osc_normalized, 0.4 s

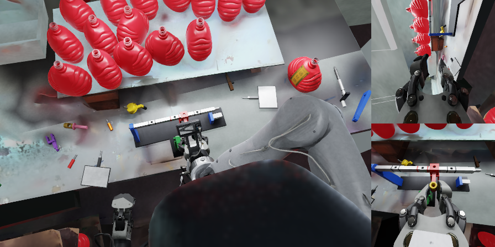R 435 -46 123, 88 4 -47, 2 -100 -4, 17. L 272 186 151, 95 -26 -17, -17 2 -98, 23. Camera 163 35 1042, 31 -8 -95, -26 -97 0

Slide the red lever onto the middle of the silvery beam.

[0.004, 0.059, -0.002, 0.008, -0.005, 0.000, 1.00, 0.000, 0.000, 0.000, 0.000, 0.000, 0.000, 0.60]
